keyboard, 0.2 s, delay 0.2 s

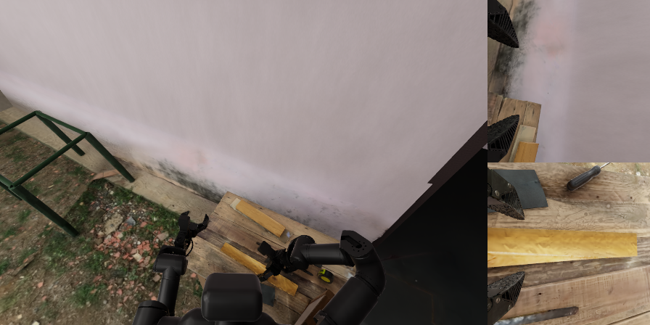R 112 1208 404, -40 90 15, 52 8 85, 79. L -236 1078 669, 16 28 95, 98 1 -17, 95. Camera 1232, 1 71 70, 100 -2 0

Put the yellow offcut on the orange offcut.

R> a1 f5 s1 x3
